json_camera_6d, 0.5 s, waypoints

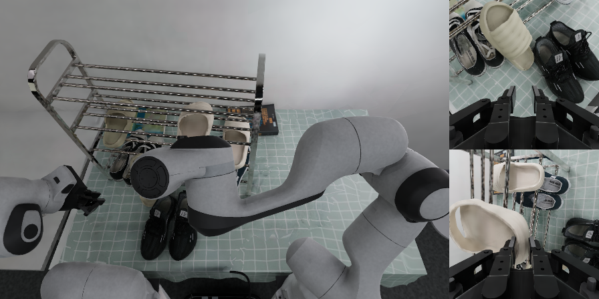R -103 24 745, 5 -6 100, 1 100 6, 16. L -417 159 857, 30 20 93, 69 63 -36, 23. Camera 1091, -1 -55 -83
{"right": {"position": [-0.103, 0.024, 0.745], "rotation": [0.999, -0.007, -0.054, 0.010, 0.998, 0.064], "gripper": 0.016}, "left": {"position": [-0.417, 0.159, 0.857], "rotation": [0.660, -0.749, -0.055, 0.688, 0.633, -0.355], "gripper": 0.023}}

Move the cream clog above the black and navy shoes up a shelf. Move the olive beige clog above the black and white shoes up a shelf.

{"right": {"position": [-0.096, -0.014, 0.809], "rotation": [0.999, -0.007, -0.048, 0.016, 0.982, 0.187], "gripper": 0.000}, "left": {"position": [-0.429, 0.173, 0.891], "rotation": [0.457, -0.888, -0.056, 0.809, 0.441, -0.388], "gripper": 0.030}}
